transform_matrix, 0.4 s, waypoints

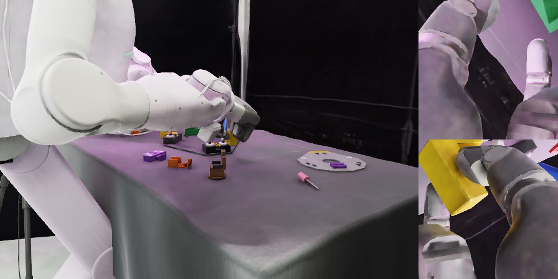R 390 -169 64, 31 50 -81, -88 47 -4, 16, tips -47 -85 193, -46 -109 193, -27 -78 95, -8 -80 90, 11 -87 79. L 463 144 74, 20 -71 -67, 58 64 -50, 32, tips -51 74 194, -50 116 194, -30 81 94, -8 84 90, 10 90 79. Camera -225 -891 267, 58 78 -22, 80 -60 0
right matrix: -0.363 -0.880 0.308 0.390 -0.725 0.474 0.500 -0.169 -0.586 -0.042 -0.810 0.064; gripper: 0.016; thumb: -0.047 -0.085 0.193; index: -0.046 -0.109 0.193; middle: -0.027 -0.078 0.095; ring: -0.008 -0.080 0.090; little: 0.011 -0.087 0.079
left matrix: -0.788 0.581 0.203 0.463 0.290 0.641 -0.710 0.144 -0.543 -0.501 -0.674 0.074; gripper: 0.032; thumb: -0.051 0.074 0.194; index: -0.050 0.116 0.194; middle: -0.030 0.081 0.094; ring: -0.008 0.084 0.090; little: 0.010 0.090 0.079

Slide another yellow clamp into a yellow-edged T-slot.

right matrix: -0.396 -0.868 0.300 0.367 -0.708 0.497 0.501 -0.174 -0.584 -0.014 -0.811 0.058; gripper: 0.000; index: -0.046 -0.110 0.193
left matrix: -0.788 0.581 0.204 0.463 0.289 0.642 -0.710 0.144 -0.543 -0.501 -0.674 0.074; gripper: 0.034; thumb: -0.051 0.075 0.194; index: -0.049 0.115 0.194
